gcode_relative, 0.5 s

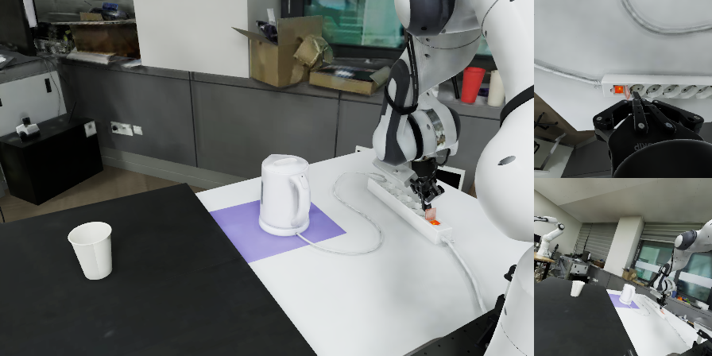R 510 -414 69, -7 -29 -96, 99 -17 -2, 0. Camera -142 438 650, 78 -44 -45, -49 -87 0

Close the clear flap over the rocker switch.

G91 G1 X-12.6 Y2.0 Z-0.2 A-0.1 B-0.1 C0.3 S0.0
